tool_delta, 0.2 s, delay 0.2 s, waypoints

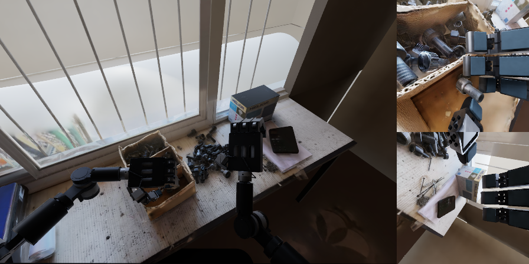R 170 539 489, 40 74 54, -60 66 -45, 41, tips -113 -63 133, -108 -111 133, -83 -129 132, -61 -149 125. L -135 697 372, -3 97 24, 75 -14 65, 0, tips -113 75 122, -97 96 114, -54 88 103, -33 107 96. Base. Camera 779, 0 70 71, 100 0 0

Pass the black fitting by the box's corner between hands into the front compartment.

R501500501500500500499t500500500i500500500m500500500r500500500 L499499504t499500500i500501501m499501500r499501501 B500500500
